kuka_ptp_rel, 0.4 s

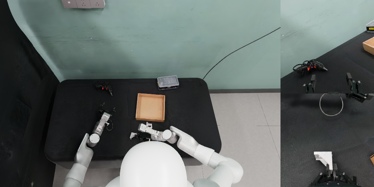R joints 42 40 -74 -93 36 17 19, 402 34 32, 26 77 -58, 96 -29 5, 6. L joints -11 34 26 -80 -14 -8 1, 579 224 96, 95 -30 -12, -32 -89 -33, 70. Camera -5 44 1288, 50 -3 -87, -3 -100 2

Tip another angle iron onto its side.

R: PTP_REL {A1 -2.92, A2 -0.10, A3 1.04, A4 1.67, A5 1.84, A6 -3.67, A7 -1.27}
R: GRIP(0.0)
